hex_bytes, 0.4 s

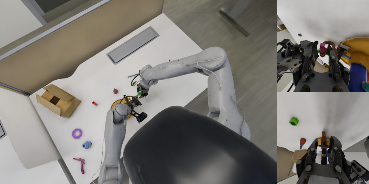R 13 927 276, -21 97 -15, 60 0 -80, 39. L -10 924 206, 44 80 42, -64 60 -48, 27. Camera 1007, 0 95 30, 100 0 0

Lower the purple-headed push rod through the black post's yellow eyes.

8AB762617838862856AA88147DB56F8167B67F9C7C
